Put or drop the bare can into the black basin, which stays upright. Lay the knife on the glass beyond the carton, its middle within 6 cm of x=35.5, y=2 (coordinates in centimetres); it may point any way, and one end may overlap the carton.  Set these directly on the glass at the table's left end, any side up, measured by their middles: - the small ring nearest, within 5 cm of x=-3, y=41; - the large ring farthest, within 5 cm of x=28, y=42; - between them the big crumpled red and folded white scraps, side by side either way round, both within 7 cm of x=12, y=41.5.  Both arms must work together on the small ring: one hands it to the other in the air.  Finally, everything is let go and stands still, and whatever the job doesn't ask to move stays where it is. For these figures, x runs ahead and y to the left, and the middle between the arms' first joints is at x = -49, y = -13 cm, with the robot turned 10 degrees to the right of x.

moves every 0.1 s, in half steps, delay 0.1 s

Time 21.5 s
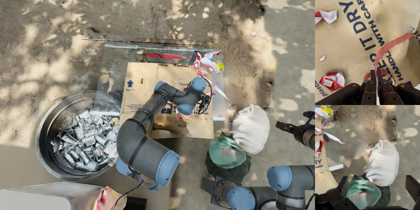C573 R646711289515589543595498470087 L548790341500600501445500416003

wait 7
L496500516500496500497
L478500560500480500497
L450500622499458499497
L408502682497434500497
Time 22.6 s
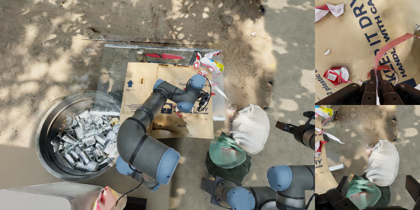C573 R646711289515589543595498470087 L546790348500600501451501413003

L365504726497416500497
L312510752499400501497
L365512667500432500497
L331516664500428500497
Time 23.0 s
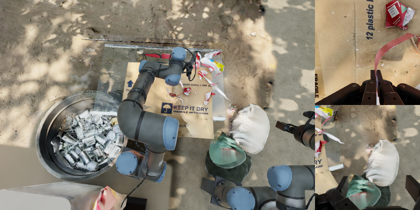C573 R646711289515589543595498470087 L521790387500600500501500400003

L277522673500418500497
L296520653499426501497
L278528627497426500497
L242532614497418500497
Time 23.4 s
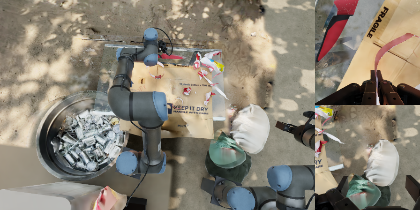C573 R646711289515589543595498470087 L487792415499600500544501410003

L265528603500428500497
L276530569500434500497
L266534548500436500497
L290530543500442500497
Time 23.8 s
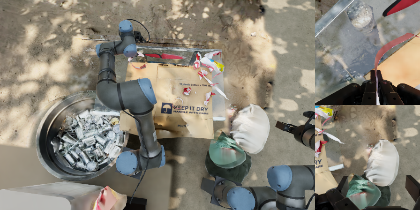C573 R646711289515589543595498470087 L445797432499600500579501438003

L330528519499454499497
L359524507499460499497
L354526506499460499497
L439516499499484501497
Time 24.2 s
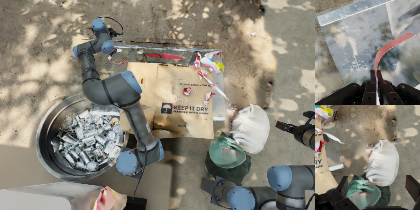C573 R646711289515589543595498470087 L410801436500600500594500467003

L486508500
L500506500
L503506500
L503506500
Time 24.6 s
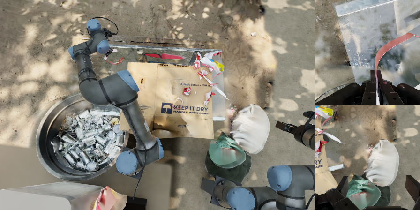C573 R646711289515589543595498470087 L405802436499600500596501471003

L503506500
L503506500
hold
hold
hold
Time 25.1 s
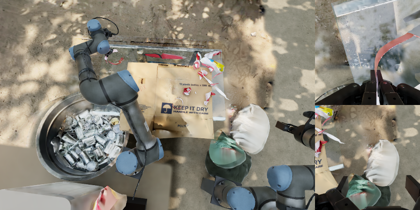C573 R646711289515589543595498470087 L406802436499600499596501470003

hold
L500508500
L500516500
L500522497500498497497
L500524497
L500520497
L499520499
